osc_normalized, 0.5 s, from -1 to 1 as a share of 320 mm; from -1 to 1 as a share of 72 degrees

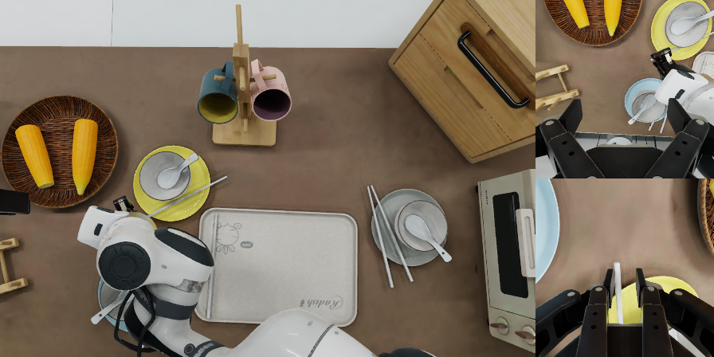R 509 291 52, 21 26 -94, 87 40 31, 26. L 512 389 367, 0 0 -100, 5 -100 0, 88. Camera 473 10 904, 15 -2 -99, -1 -100 2

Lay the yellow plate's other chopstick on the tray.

[0.004, 0.005, -0.057, 0.000, 0.000, 0.000, 0.41, 0.000, 0.000, 0.000, 0.000, 0.000, 0.000, -1.00]
